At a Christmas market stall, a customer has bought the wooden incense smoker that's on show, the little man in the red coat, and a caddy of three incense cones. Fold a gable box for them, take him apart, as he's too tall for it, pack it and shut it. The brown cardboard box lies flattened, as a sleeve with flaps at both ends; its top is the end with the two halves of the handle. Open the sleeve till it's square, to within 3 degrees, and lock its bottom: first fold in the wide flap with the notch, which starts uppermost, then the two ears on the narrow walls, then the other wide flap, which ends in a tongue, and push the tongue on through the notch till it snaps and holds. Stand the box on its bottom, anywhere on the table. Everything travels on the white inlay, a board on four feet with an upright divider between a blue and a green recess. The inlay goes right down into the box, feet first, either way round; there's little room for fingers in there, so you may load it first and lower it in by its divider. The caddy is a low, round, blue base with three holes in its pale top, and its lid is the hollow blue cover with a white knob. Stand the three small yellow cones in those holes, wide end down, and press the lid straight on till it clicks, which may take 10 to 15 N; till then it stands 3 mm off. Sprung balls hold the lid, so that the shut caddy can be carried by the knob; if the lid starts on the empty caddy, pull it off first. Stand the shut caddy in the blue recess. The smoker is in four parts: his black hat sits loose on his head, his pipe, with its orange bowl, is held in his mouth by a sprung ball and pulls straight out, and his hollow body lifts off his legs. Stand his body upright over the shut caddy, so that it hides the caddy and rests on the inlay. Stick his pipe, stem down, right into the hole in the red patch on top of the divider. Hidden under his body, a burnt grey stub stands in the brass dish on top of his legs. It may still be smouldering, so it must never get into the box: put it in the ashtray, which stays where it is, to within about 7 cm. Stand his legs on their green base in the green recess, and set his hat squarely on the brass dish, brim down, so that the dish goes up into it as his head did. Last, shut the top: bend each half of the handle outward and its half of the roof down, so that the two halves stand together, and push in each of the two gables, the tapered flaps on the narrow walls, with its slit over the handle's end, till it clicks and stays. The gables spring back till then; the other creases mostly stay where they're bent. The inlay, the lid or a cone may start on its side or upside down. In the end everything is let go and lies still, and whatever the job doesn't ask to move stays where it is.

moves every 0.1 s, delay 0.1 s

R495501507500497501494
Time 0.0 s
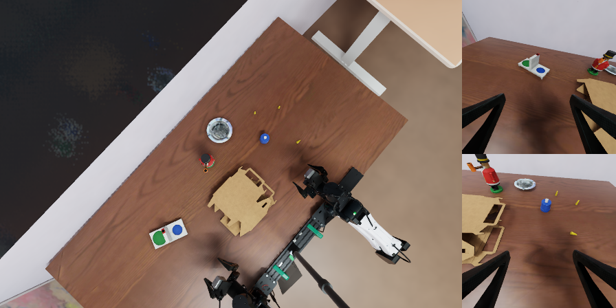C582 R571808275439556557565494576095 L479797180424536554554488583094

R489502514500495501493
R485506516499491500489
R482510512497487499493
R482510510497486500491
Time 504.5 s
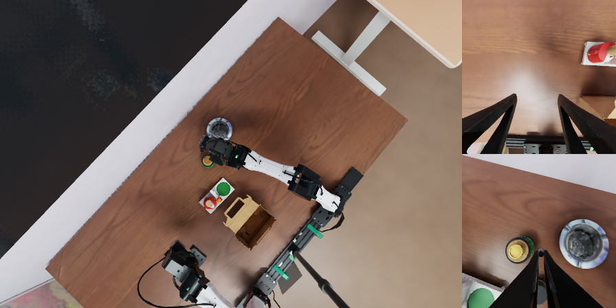C582 R476814302450584521542501591009 L457790195481597515567501574060

R511482537501507502500
R509488527501505502500
R508505524500504500500
R509521522499504499500
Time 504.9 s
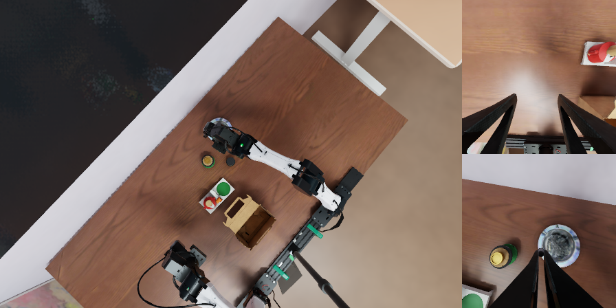C582 R479808314450582527549501587009 L457790195481597515567501574060

R508526524499505499500
R510531523499505498500
R510531519499504498500
R507526510499503498500
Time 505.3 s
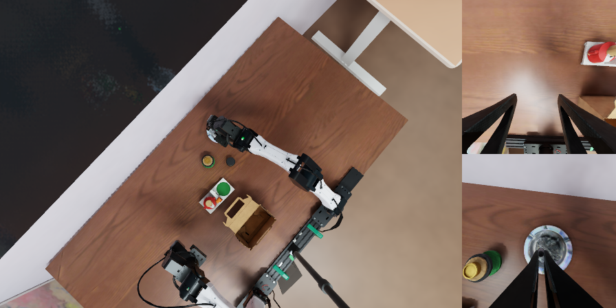C582 R481815323451582530554501584009 L457790195481597515567501574060

R507523505498502497500
R508521502498502497500
R507524501498501497500
R507525500498501497500
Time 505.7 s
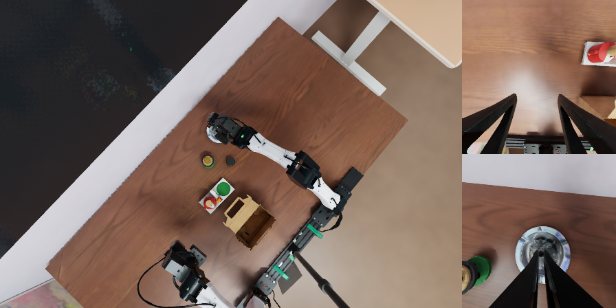C582 R482819326451582531556501583009 L457790195481597515567501574060

R508528497497501496500
R508528495496501495500
R508524495497500495500
R507521495497500496500
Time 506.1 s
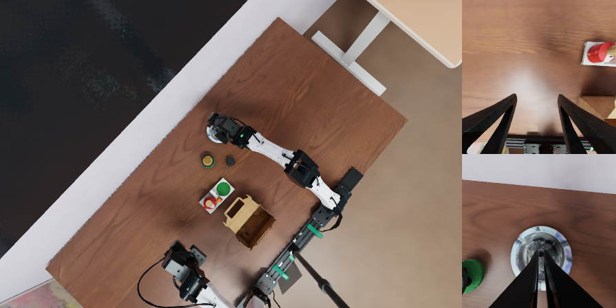C582 R482823327452582531556501583009 L457790195481597515567501574060

R506519495497500496500
R506520496497501497500
R506521496498501497500
R505517496498500497500
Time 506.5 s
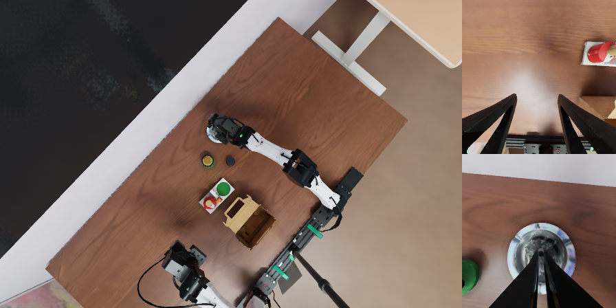C582 R482826327453583530556501583009 L457790195481597515567501574060

R507514495498500497500
R507514495498500497500
R507514495498500497500
R507514495498501497500
R507514495497501497500
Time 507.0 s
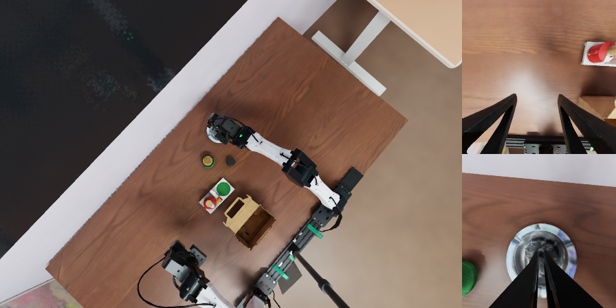C582 R482827327453583530556501583009 L457790195481597515567501574060

R506511496498500497500
R504507497
R503505497
R502503498
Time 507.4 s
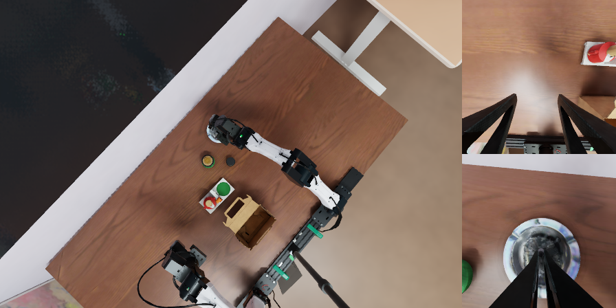C582 R483829326455584529556501583009 L457790195481597515567501574060

R501502499
hold
hold
hold
